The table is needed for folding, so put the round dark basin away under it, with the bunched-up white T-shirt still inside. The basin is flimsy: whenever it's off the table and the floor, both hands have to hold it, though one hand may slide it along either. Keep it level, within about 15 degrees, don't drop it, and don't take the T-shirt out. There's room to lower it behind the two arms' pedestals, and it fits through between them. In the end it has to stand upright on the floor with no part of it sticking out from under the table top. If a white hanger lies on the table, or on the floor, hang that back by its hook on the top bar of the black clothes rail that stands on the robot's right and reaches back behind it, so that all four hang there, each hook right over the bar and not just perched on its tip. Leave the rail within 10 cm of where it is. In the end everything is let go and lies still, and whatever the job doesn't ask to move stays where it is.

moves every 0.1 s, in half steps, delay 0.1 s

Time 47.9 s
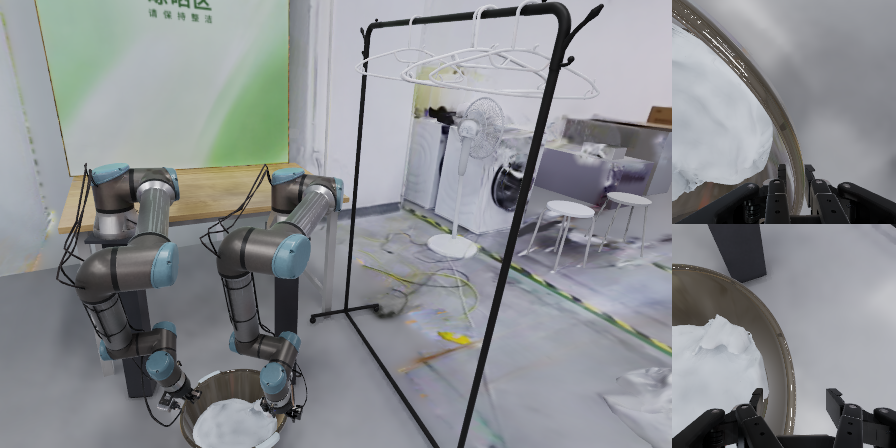C522 R470787504508593537598500478066 L383795525509590543402500522020

R507462492
R511462494
R513458495
R516456496
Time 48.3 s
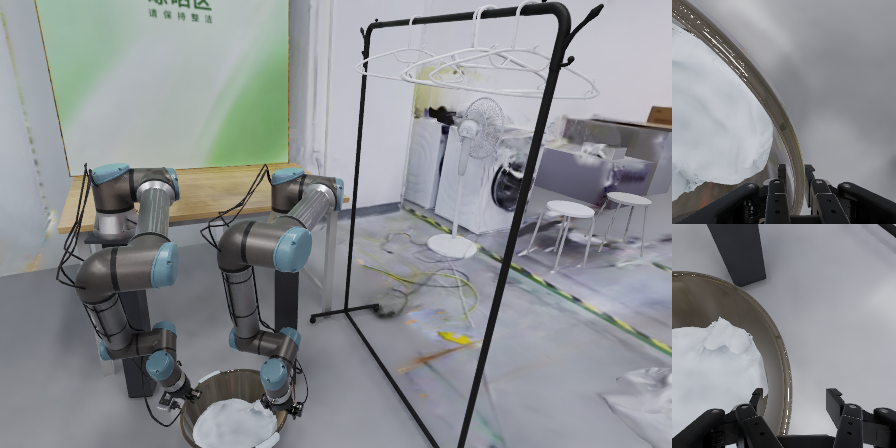C522 R470783503508593537598500478066 L383795525509590543402500522020

R518454495
R518454495
R518452495
R518452495
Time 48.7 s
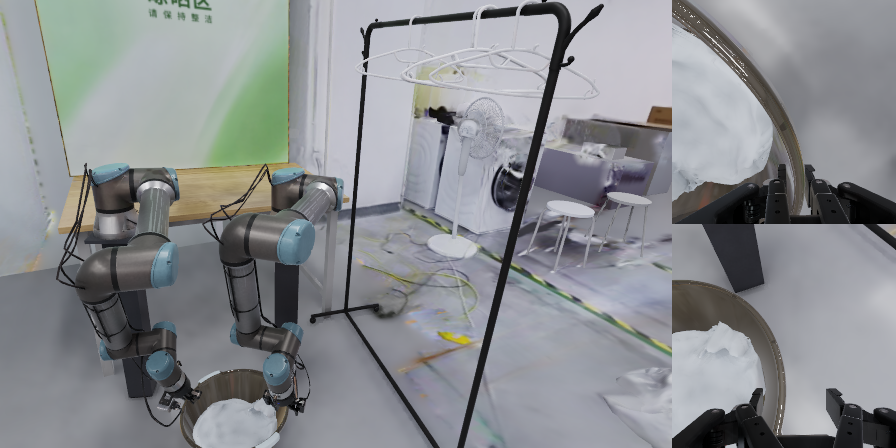C522 R472777502508593537598500478066 L383795525509590543402500522020

R514462497
R517464498 L496500500500496500490
R519464501 L489498501497492499490
R523462501 L485498501496488500490
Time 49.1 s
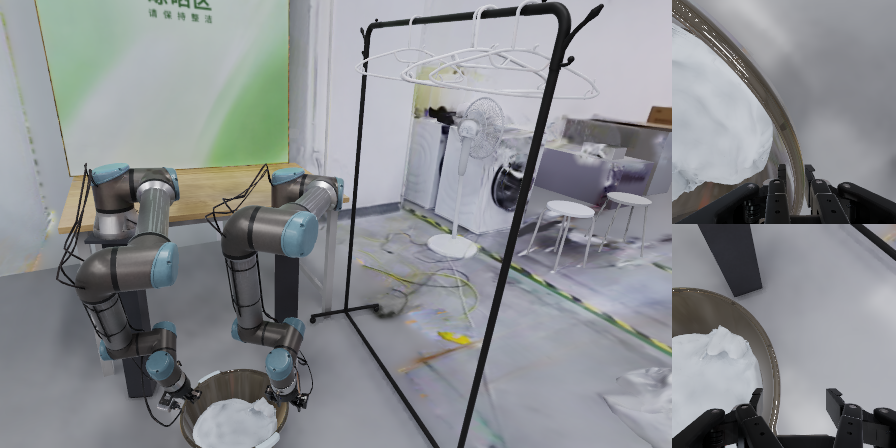C522 R474773502508593537598500478066 L382795525509590543402500522020

R526460502 L480498501496486500490
R527460504 L479498500494484501490
R527458504 L478500498494484501490
R528458506 L478500498494484501490
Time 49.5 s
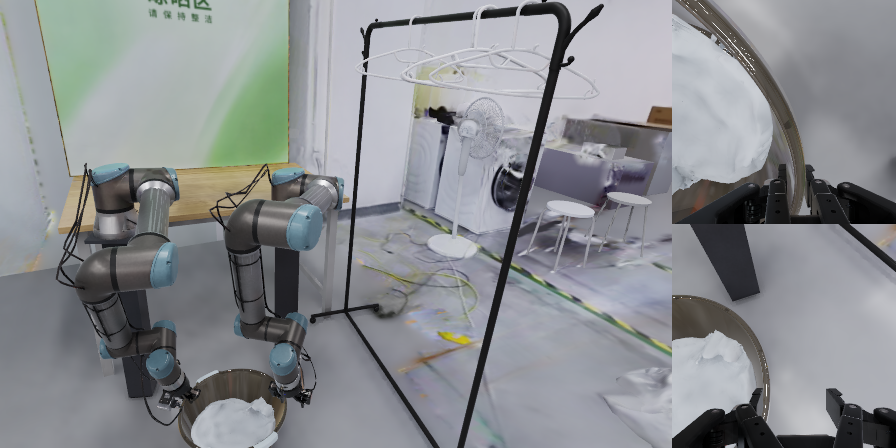C522 R477768502508593537598500478066 L380794525507591541401500516019

R528458506 L478500498494484501490
R522468504 L484500500496488502490
R514478501 L475500500498482501490
R509486500 L468498499498474501490
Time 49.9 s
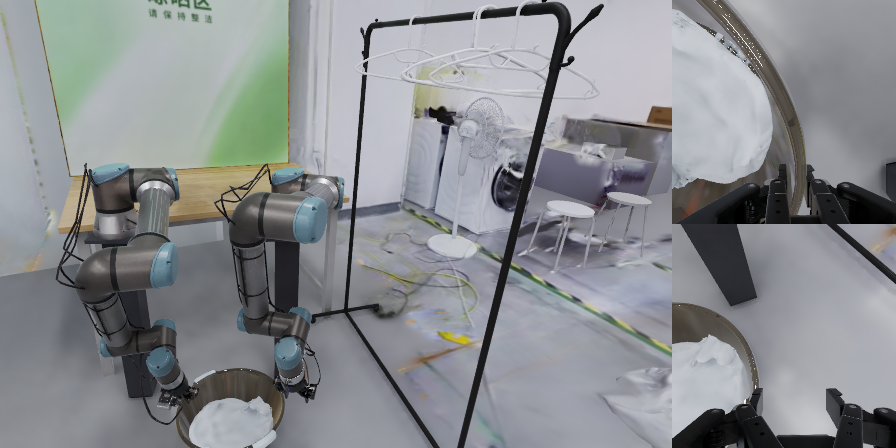C522 R481764503508593537598500478066 L378794525504592540401500510018

R504492500 L459498499500468500490
R502494499 L463498499500470500490
L461498496500466500490
L459498495500462500490
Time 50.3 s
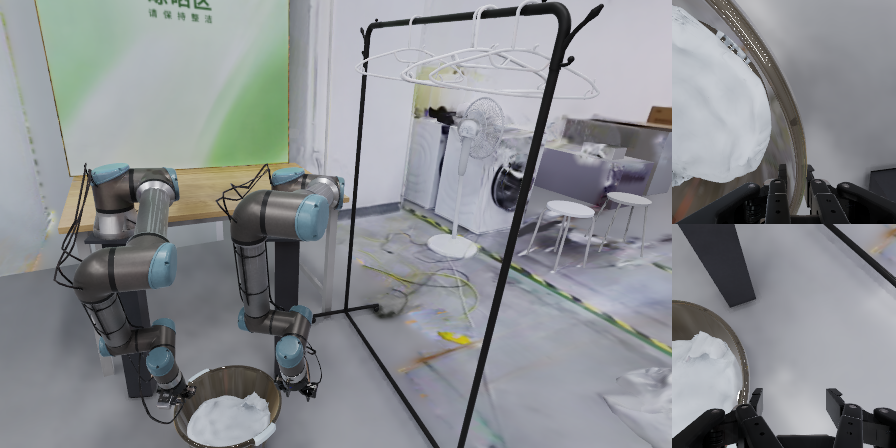C522 R481762503508593537598500478066 L374794525500592540400500499018

L460498494500462500490
L458498493500454500490
L457498491500446500490
L460498492500440500490
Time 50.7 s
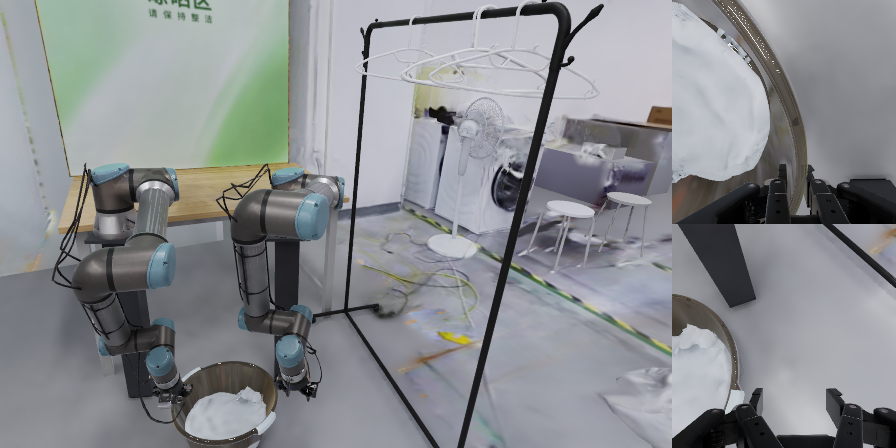C522 R481762503508593537598500478066 L369794525493592539402500483018

L462496493498436501490
L470496495498434501490
L478496498498434501490
L491496500500432500490
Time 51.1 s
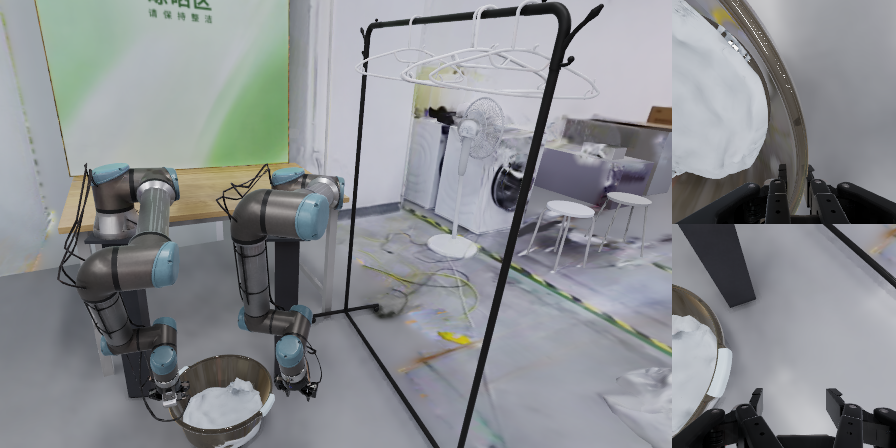C522 R481762503508593537598500478066 L364794524484592536409500458018

L499498503500432500490
L512498510500432500490
L523498513500432500490
L530498518500438500490
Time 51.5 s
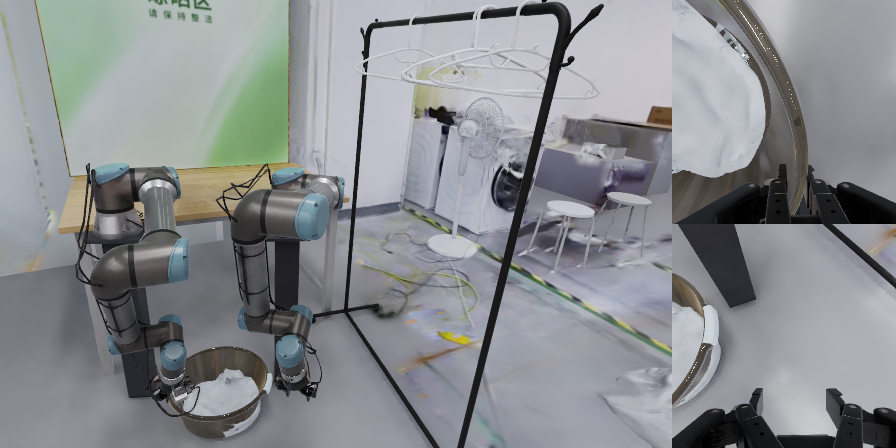C522 R481762503508593537598500478066 L364794525474592530424500435018

L533498523500444500490
L536498526498450501490
L529498521498462501490
L528498523497468499490
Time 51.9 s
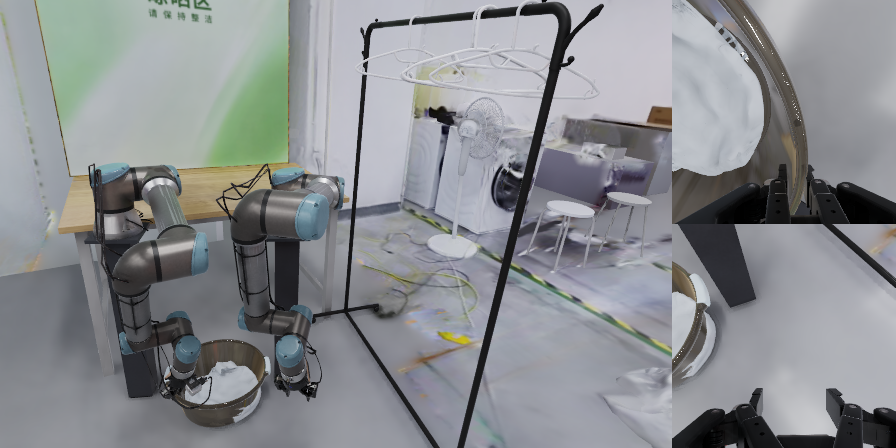C522 R481762503508593537598500478066 L367794528468592523442500418018

L529498525499470498490
L530498527499472498490
L530498531500470500490
L529498530500474500490
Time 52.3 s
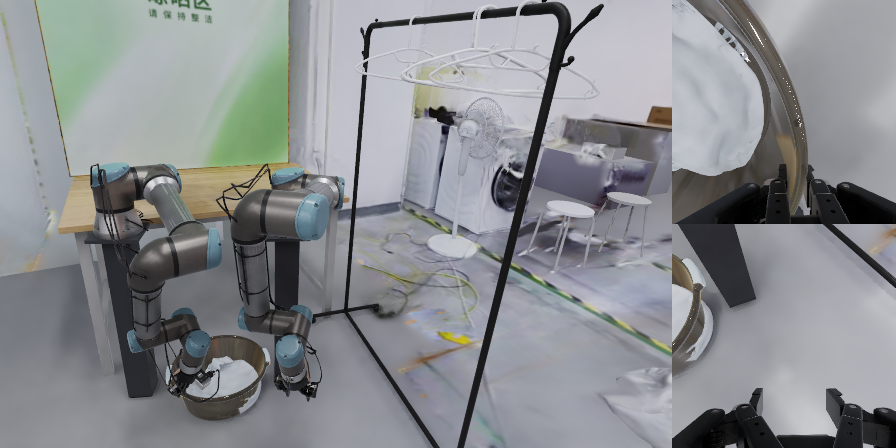C522 R481762503508593537598500478066 L370794532465592519453500412018

L529498532500474500490
L527498533500476500490
L528498535500478500490
L527498538497478499490
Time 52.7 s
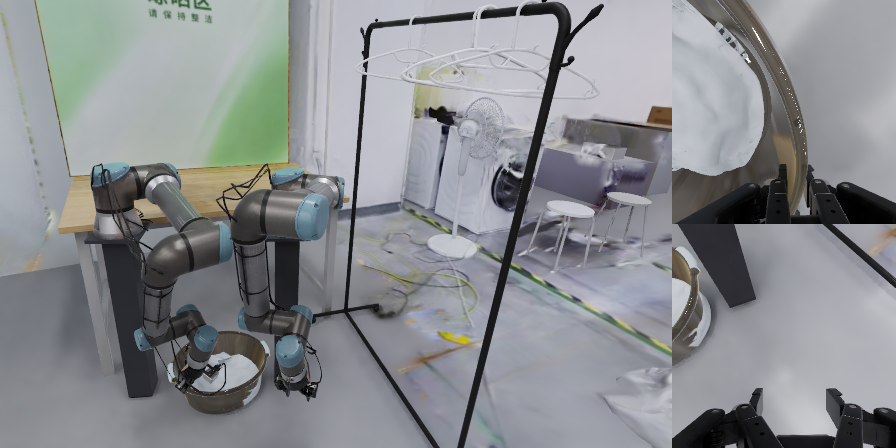C522 R481762503508593537598500478066 L373794536463592515463500407018

L527498538497480499490
L528498540497480499490
L525498534499482498490
L523498535500482500490
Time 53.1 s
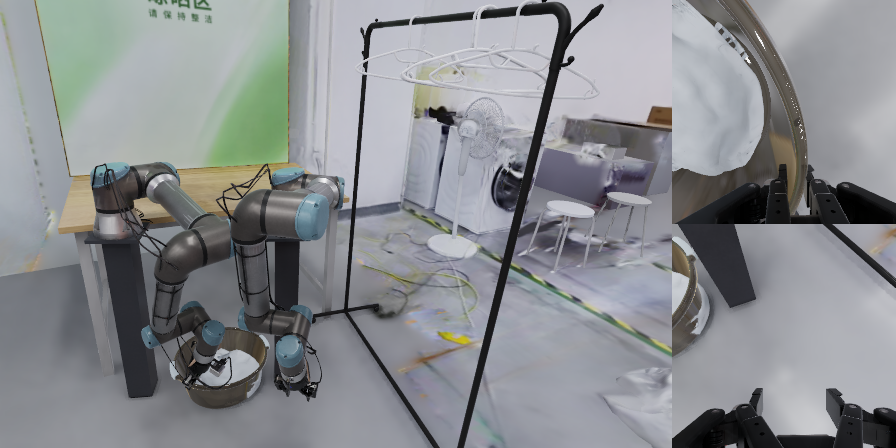C522 R481762503508593537598500478066 L376794541462592512471500404018

L524498537500484500490
L523498540500484500490
L524498541500484500490
L524498541500484500490
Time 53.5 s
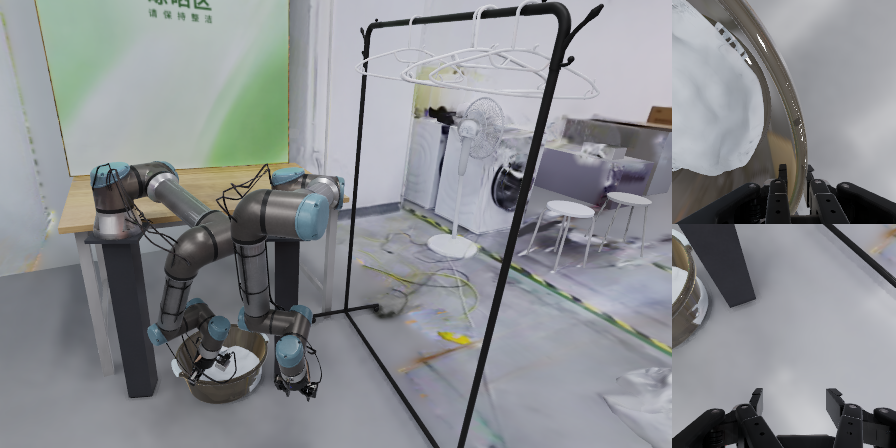C522 R481762503508593537598500478066 L378794546461592509478500403018

L524498541500484500490
L524498541499484498490
L524498541499484498490
L523498542499486498490
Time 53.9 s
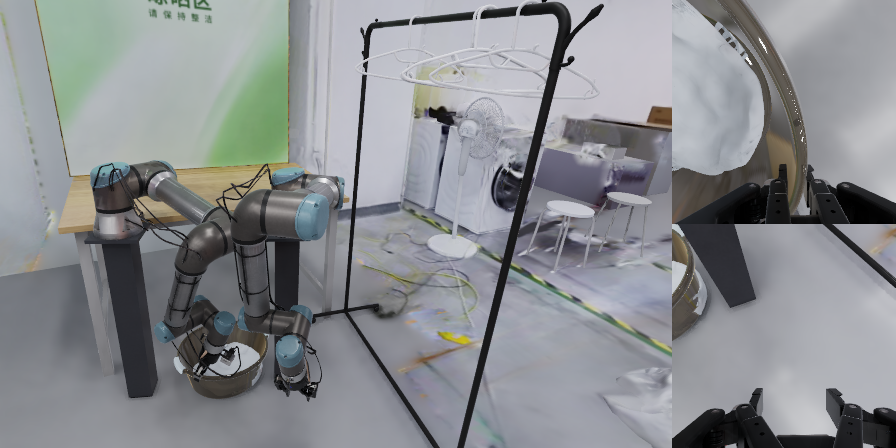C522 R481762503508593537598500478066 L381794551461592507484500401018

L523498542499486498490
L521498543500488500490
L521498543500488500490
L522498545500488500490
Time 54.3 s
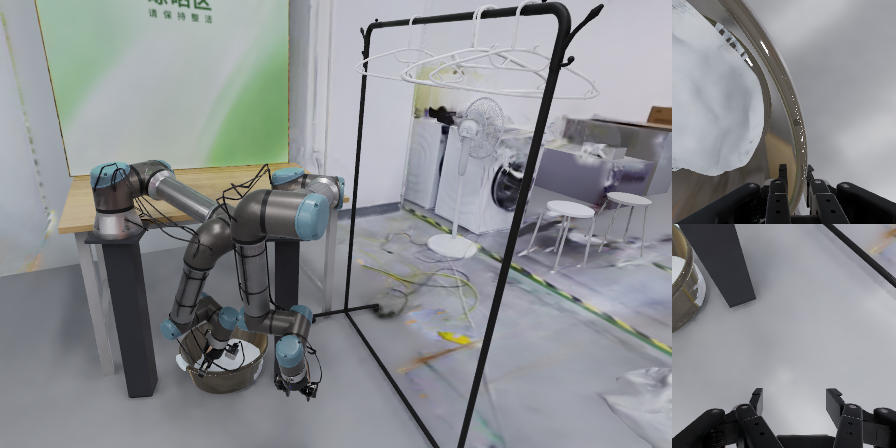C522 R481762503508593537598500478066 L383793556461592504490500401018

L520498546500488500490
L520498546499488498490
L519498544499488498490
L519498544499488498490
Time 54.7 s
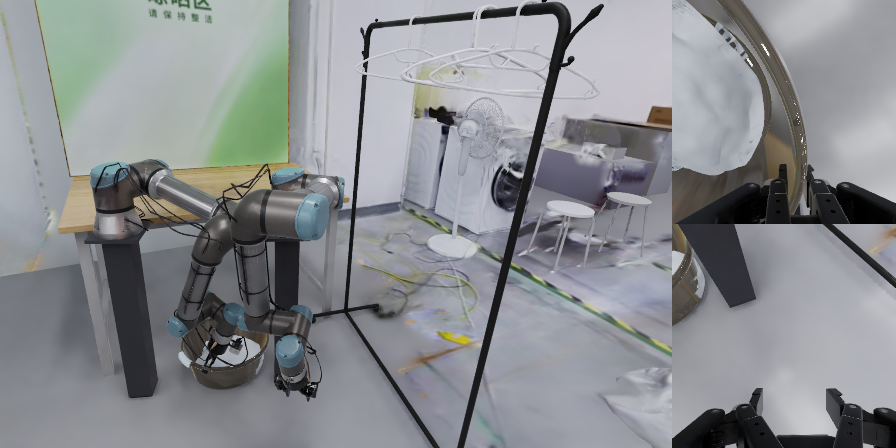C522 R481762503508593537598500478066 L384793562460592502495500400018

L519498544500488500490
L517498545500488500490
L518498547500490500490
L518498547500490500490
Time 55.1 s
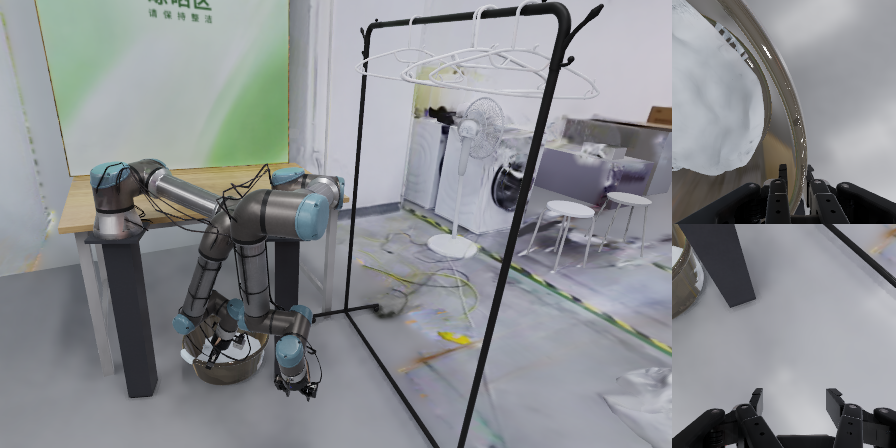C522 R481762503508593537598500478066 L386793568460592500499500400018

L518498547499490498490
L518498547499490498490
L517498545499490498490
L515498546500490500490
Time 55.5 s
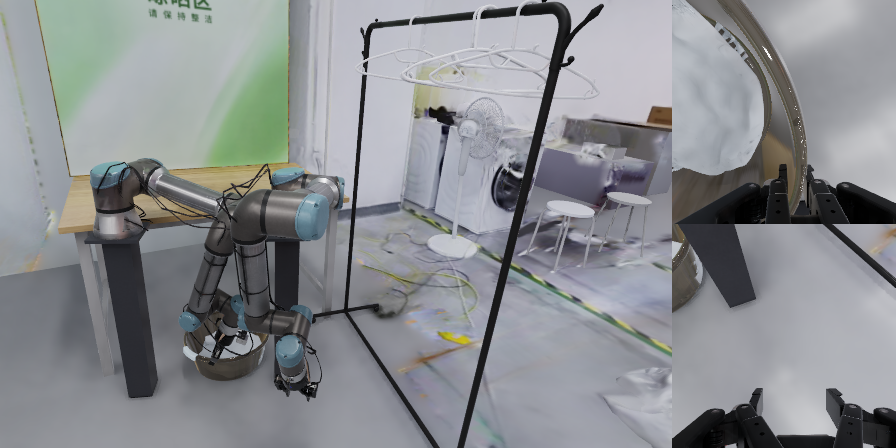C522 R481762503508593537598500478066 L387793573460592499504500400018

L515498546500490500490
L515498549500490500490
L515498549500492500490
L515498549499492498490
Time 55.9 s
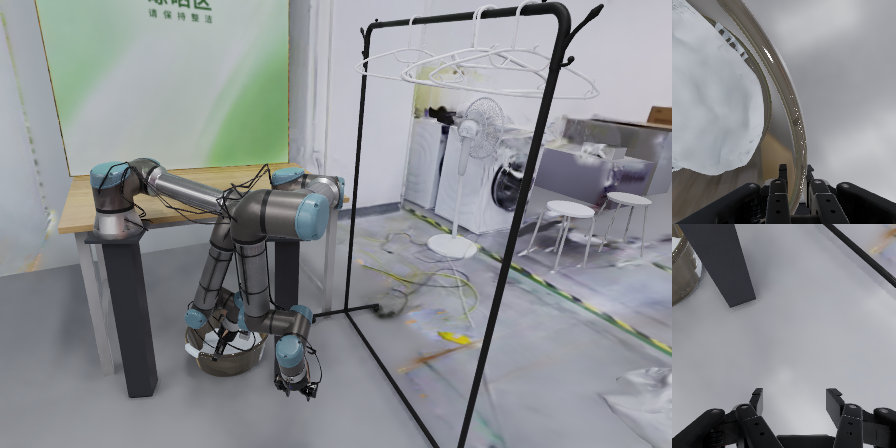C522 R481762503508593537598500478066 L389793579460592497508500400018

L515498549499492498490
L515498549499492498490
L514498547499492498490
L512498548500492500490
